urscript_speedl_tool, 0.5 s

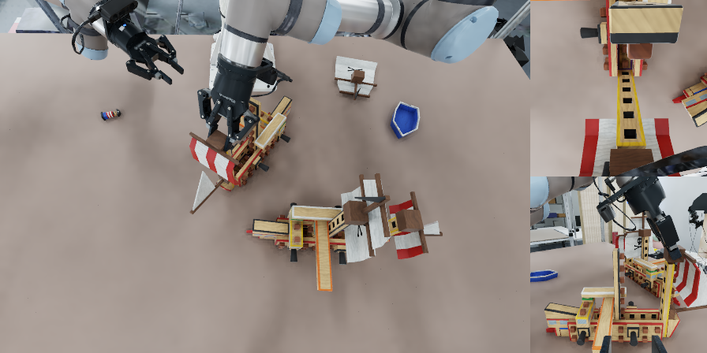R -220 480 515, 79 34 -50, -53 0 -85, 43. L -78 454 295, -27 87 -41, 83 0 -55, 41. Camera 704, 4 91 42, 100 -5 0

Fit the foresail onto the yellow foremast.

speedl(in_tool([0.000, 0.000, 0.000, 0.00, 0.00, 0.00]), a=5) # right
rq_move(129) # right
speedl(in_tool([0.004, 0.001, 0.007, 0.00, 0.00, 0.00]), a=5) # left
rq_move(252) # left
